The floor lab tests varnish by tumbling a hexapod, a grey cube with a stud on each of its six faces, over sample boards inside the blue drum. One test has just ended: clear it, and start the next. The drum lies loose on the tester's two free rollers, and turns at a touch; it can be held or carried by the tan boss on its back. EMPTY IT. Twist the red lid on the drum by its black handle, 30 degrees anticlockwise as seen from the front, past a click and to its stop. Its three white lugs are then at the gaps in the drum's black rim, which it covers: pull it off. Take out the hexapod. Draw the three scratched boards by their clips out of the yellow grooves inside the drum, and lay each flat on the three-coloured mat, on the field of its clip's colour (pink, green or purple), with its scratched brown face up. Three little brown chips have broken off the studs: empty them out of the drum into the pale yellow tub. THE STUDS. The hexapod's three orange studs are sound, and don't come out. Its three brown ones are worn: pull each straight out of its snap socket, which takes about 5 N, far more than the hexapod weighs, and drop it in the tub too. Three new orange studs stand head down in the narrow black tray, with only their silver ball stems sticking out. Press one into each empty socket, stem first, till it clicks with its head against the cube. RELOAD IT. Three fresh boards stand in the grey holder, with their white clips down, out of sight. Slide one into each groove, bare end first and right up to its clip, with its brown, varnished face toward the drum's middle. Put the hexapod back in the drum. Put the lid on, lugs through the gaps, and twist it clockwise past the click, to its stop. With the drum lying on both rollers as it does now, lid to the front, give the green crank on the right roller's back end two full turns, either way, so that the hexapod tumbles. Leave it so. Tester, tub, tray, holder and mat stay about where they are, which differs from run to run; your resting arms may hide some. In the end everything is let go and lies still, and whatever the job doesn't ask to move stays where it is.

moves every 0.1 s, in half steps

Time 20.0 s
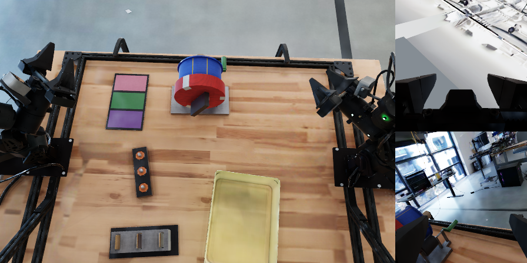C569 R574662351442501582576538553080 L419630350553453570430523568080

R498500500498500500500
R494502499492498501500
R490502499484498500500
R484504496476498501500
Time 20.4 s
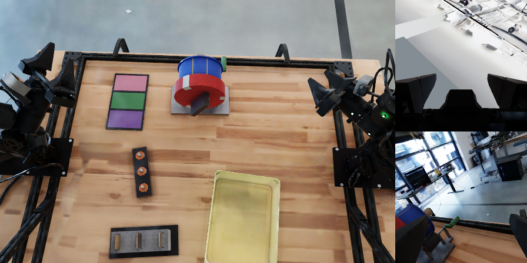C569 R572662350441507581575542551080 L419630350553453570430523568080

R476504495470496500500
R472506496466498498500
R466508496462498495500
R461510493461500493500
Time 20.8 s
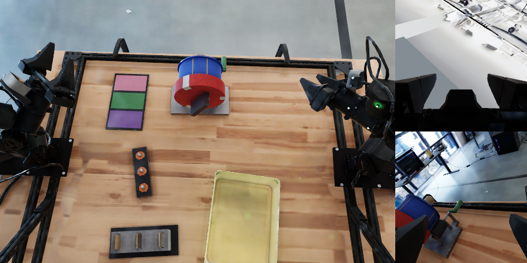C569 R566663349441528576576551540080 L419630350553453570430523568080

R457512492461502489500
R449512489464502485500
R445516489466504482500
R440518484470504480500
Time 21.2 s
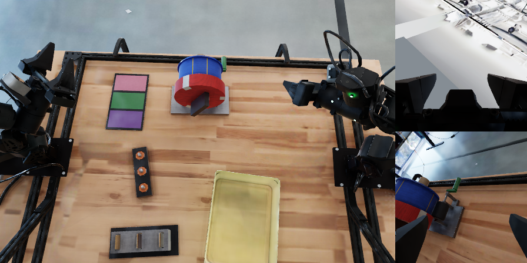C569 R556666347447552567582550526080 L419630350553453570430523568080

R438520480476504479500
R439520476481504477500
R439520474487506478500
R441520472493506479500
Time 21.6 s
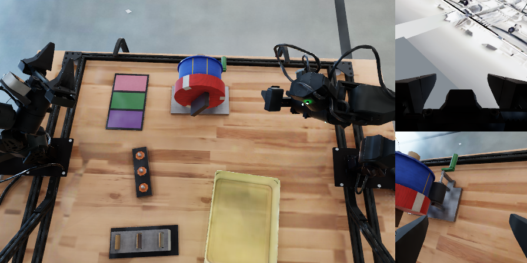C569 R544671342459568561591538518080 L419630350553453570430523568080

R447522471496504481500
R455520474498502484500
R463518477500502486500
R472512482501502490500
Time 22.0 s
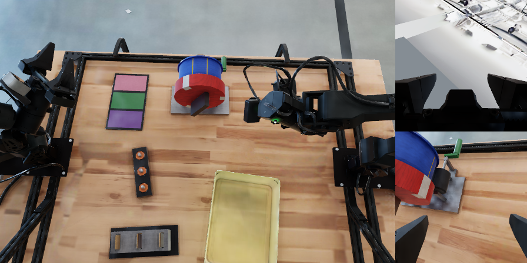C569 R536675337468572562595528516080 L419630350553453570430523568080

R483508488
R495502495
hold
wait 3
R490498499
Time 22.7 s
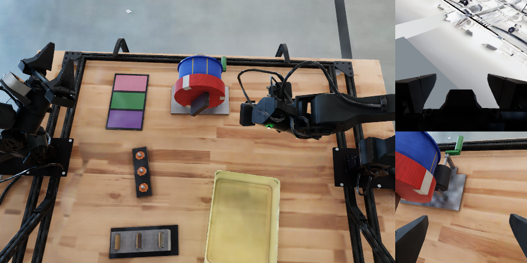C569 R534675336469572562595526516080 L419630350553453570430523568080

R468496498501508504500
R436496494503516508500
R411500487506520513500
R394506476508522515500
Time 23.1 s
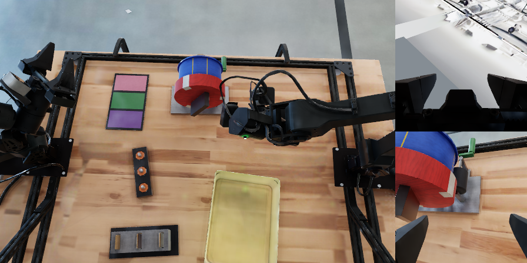C569 R521675334472568568594532507080 L419630350553453570430523568080

R387516468510522519500
R388526460509522521500
R405532456510518519500
R426530460508512517500
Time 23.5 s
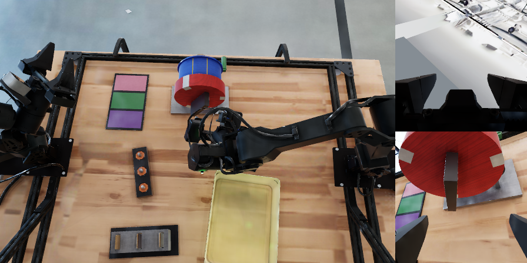C569 R500681326473558577590544498080 L419630350553453570430523568080

R455520474505506511500
R483510490
R496502498
hold
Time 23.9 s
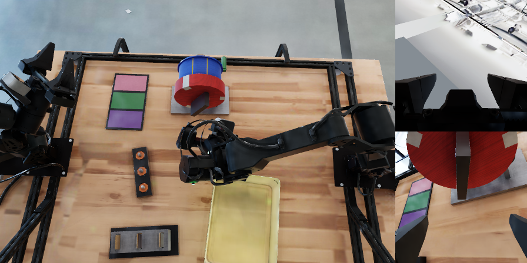C569 R496683324472556578588547497080 L419630350553453570430523568080

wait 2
L502500500
L510498501500504500500
L520498501498510500500
L530498502496516501500
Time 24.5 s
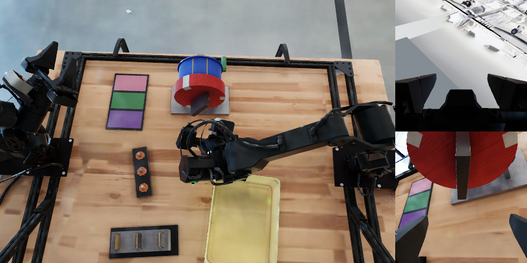C569 R496683324472556578588547497080 L422629350557453568433523571080

L540502505492520501500
L547504508490522503500
L553510511488526502500
L556518517483528504500
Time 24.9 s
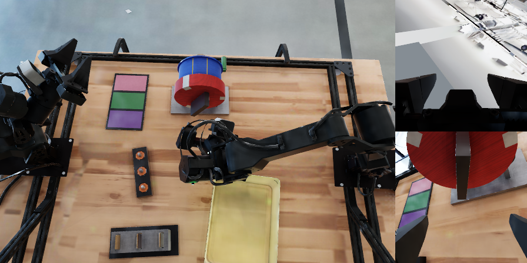C569 R496683324472556578588547497080 L432631352568460561445527579080

L556526521477528503500
L555532525473528505500
L551540529471530504500
L546544532469528504500
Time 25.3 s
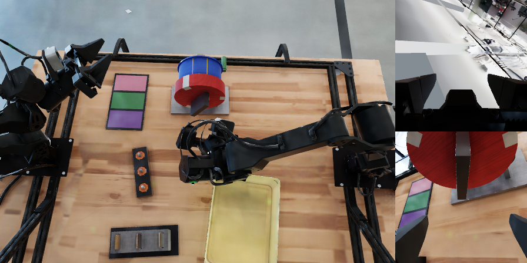C569 R496683324472556578588547497080 L443639358581474552460540582080

L540552531467526504500
L532554530465522504500
L523550529467520502500
L517546526469518502500
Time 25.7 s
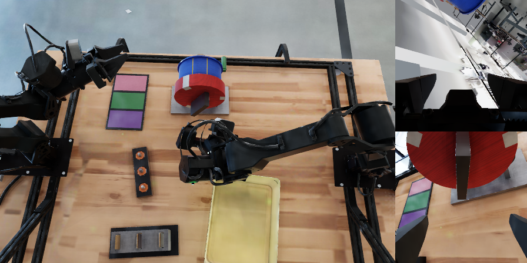C569 R496683324472556578588547497080 L449650365589487544471559576080

L509540521476514501500
L506530515482510500500
L503518508490506501500
L502506502
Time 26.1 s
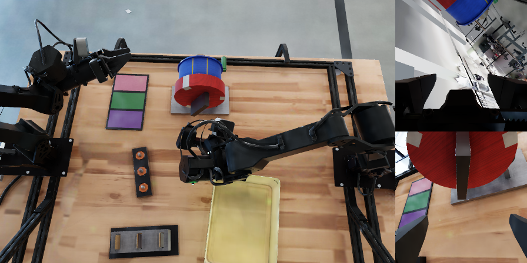C569 R496683324472556578588547497080 L450655367592492540475567570080

hold
hold
hold
hold
L504498502498502498500
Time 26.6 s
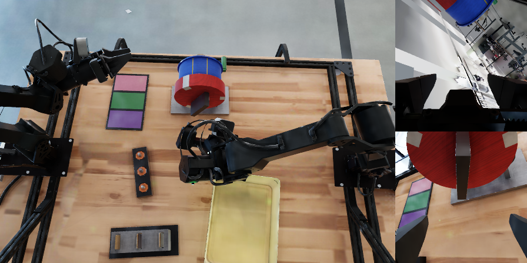C569 R496683324472556578588547497080 L451655367592493539475567570080

L517498506492508497500
L532496514484516496500
L548496520476524497500
L559500526470532496500
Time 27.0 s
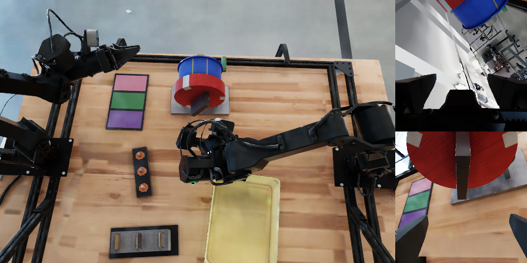C569 R496683324472556578588547497080 L458655371596494528486575564080

L567508529466536498500
L566518533462540499500
L564530534458542501500
L558544534455544502500
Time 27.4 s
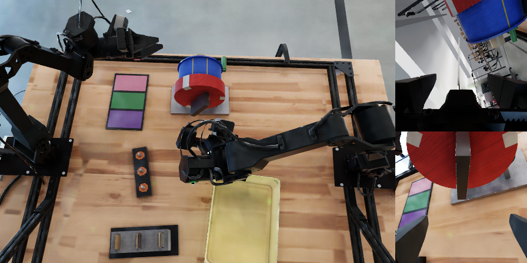C569 R496683324472556578588547497080 L471659377600497502502591542080

L550554533457542507500
L540562531459540509500
L529566524462538511500
L520566519466532512500
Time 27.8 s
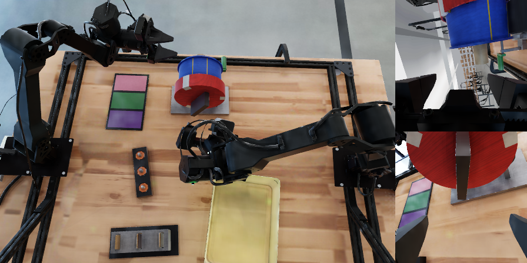C569 R496683324472556578588547497080 L479672383597500475504599514080

L512558516472526511500
L507546511481520508500
L503528504489514505500
L500512502496506501500
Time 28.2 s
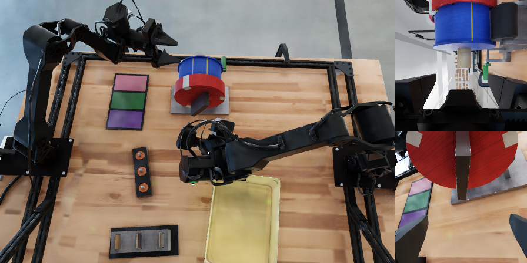C569 R496683324472556578588547497080 L480680385593500463501600502080

hold
hold
hold
hold
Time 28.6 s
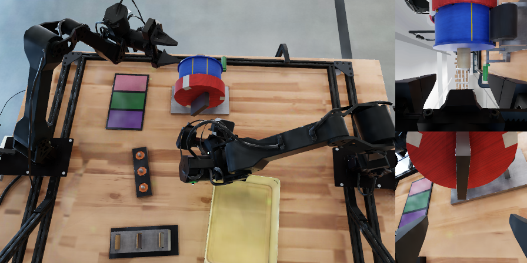C569 R496683324472556578588547497080 L480680385593500463501600502080

L511500495500500502470
L523500491500498500470
L530498488500500500481
L528498489
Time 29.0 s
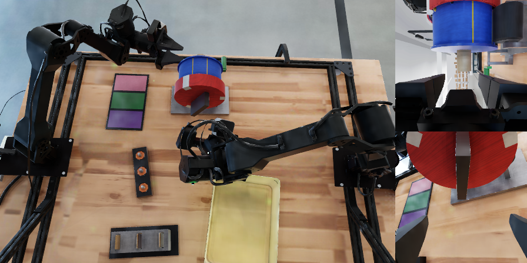C569 R496683324472556578588547497080 L484680383593500463500600502052

L525498491
L523500491
L521500493
L519500492
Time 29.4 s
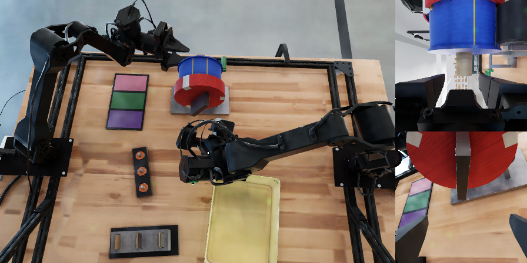C569 R496683324472556578588547497080 L489680381593501463500600502052

L517500492
L515500494
L513500494
L513500496
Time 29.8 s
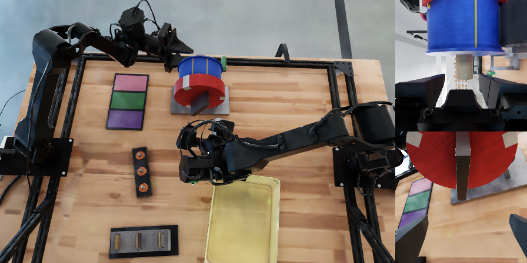C569 R496683324472556578588547497080 L492680380593501463500600502052

L513500496
L511500495
L508500497
L508500497
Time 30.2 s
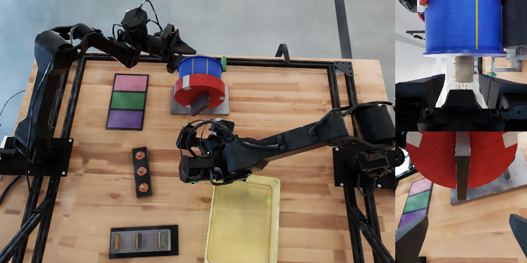C569 R496683324472556578588547497080 L494680379593501463500600502052

L508498497
L508500497
L508500497
L506502497
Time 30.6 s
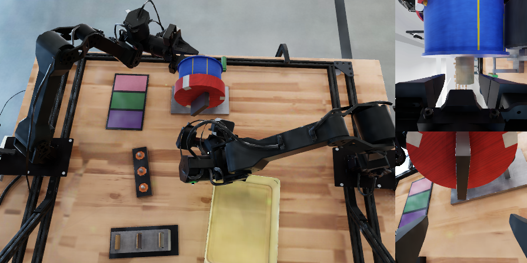C569 R496683324472556578588547497080 L495680379593501463500600502052

L506500497
L508500497
L508500497
L509502495
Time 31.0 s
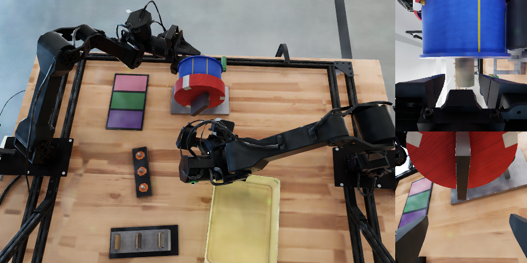C569 R496683324472556578588547497080 L497680378593501463500600502052

L506500497
L506500497
hold
hold
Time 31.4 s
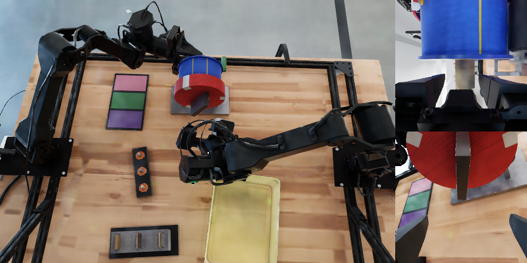C569 R496683324472556578588547497080 L498680377593501463500600502052

L500500502500500498460
L500500502500500498460
L500502498500500500461
L500500500498500500471
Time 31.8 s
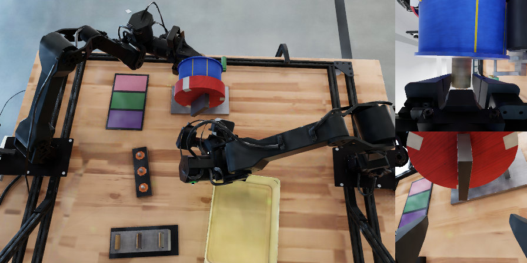C569 R496683324472556578588547497080 L498681378593500463500600502031

L500500498498500500471
L500498498500500500470
hold
hold
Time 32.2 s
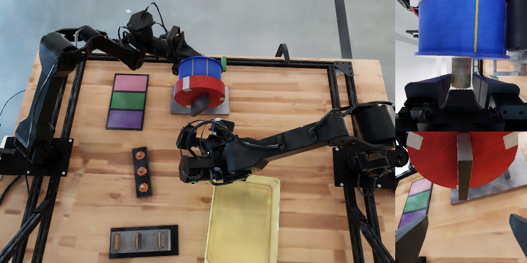C569 R496683324472556578588547497080 L498681378593500463500600501031

hold
hold
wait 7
R496506530504502501460
R490510559506502503460
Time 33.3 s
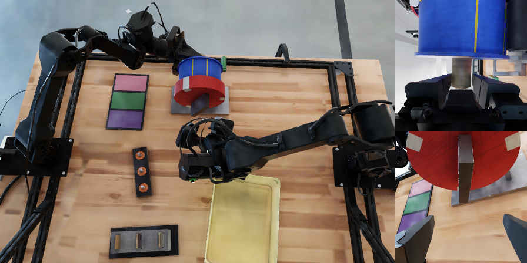C569 R496683327472555579588548497058 L498681378593500463500600501031

R491512571506502501472
R493506568504500501492
R496504564
R499502540
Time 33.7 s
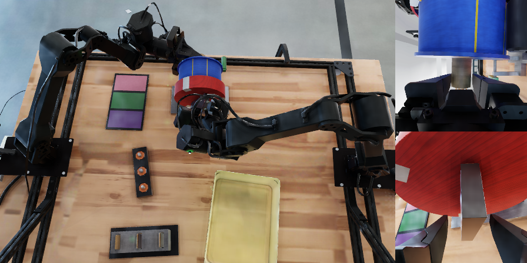C569 R494685341473553580588548498040 L498681378593500463500600501031

R500500514
hold
R500500500502500500460
R500500500502500500460
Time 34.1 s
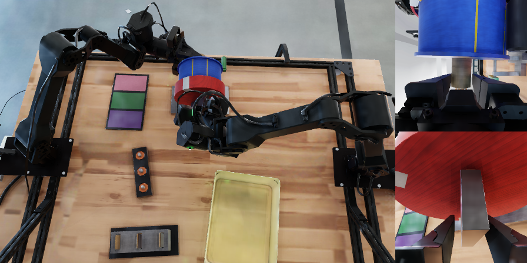C569 R494685341472553580588548498020 L498681378593500463500600501031

R500500500500500500473
R502502500500500500487
R500500502500500500487
R500500500500500500487
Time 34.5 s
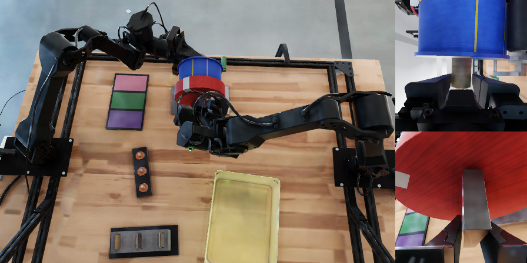C569 R494685341472553580587549499014 L498681377593500463500600501031

R502500500500500486490
R502502500498502471490
R504502501499502464490
R504502502499502462490
